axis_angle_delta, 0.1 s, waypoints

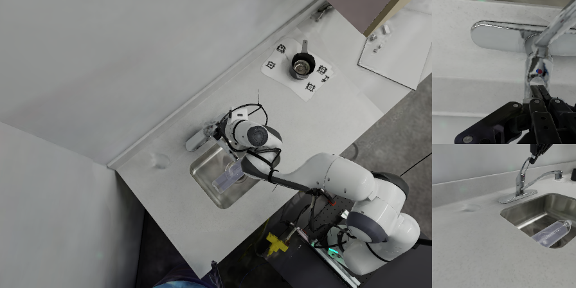R 745 80 171, 49 2 -87, -4 100 0, 4. Camera 499 327 1437, 15 -14 -98, -69 -72 0

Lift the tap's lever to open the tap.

position: -1.1 -0.2 0.1; rotation: -0.68 -0.70 -0.21 0.6; gripper: 4.5
